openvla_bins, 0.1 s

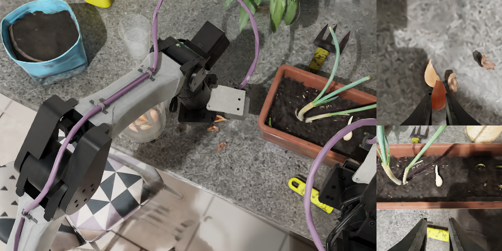R 269 68 659, 28 -40 87, 92 38 -12, 20. L 45 -22 869, 32 37 87, -15 93 -34, 12. Camera 854, 0 -32 -95

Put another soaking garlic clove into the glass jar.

128 128 128 128 128 128 58 119 125 111 127 127 130 27
